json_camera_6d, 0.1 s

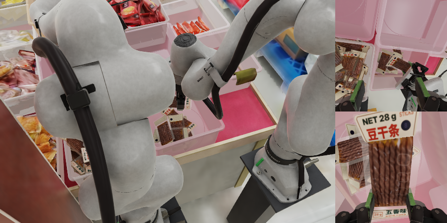R 50 -36 1195, -1 54 84, 4 -84 54, 52. L -183 -218 1021, 29 48 82, 77 -63 9, 83. Camera 1113, 0 -58 -82
{"right": {"position": [0.050, -0.036, 1.195], "rotation": [-0.999, -0.039, 0.011, 0.038, -0.839, 0.543], "gripper": 0.052}, "left": {"position": [-0.183, -0.218, 1.021], "rotation": [-0.563, -0.610, 0.558, 0.773, -0.627, 0.094], "gripper": 0.083}}

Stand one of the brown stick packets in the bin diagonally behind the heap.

{"right": {"position": [0.034, -0.063, 1.170], "rotation": [-0.987, -0.156, 0.042, 0.156, -0.851, 0.502], "gripper": 0.012}, "left": {"position": [-0.160, -0.245, 1.039], "rotation": [-0.581, -0.499, 0.643, 0.717, -0.688, 0.115], "gripper": 0.084}}
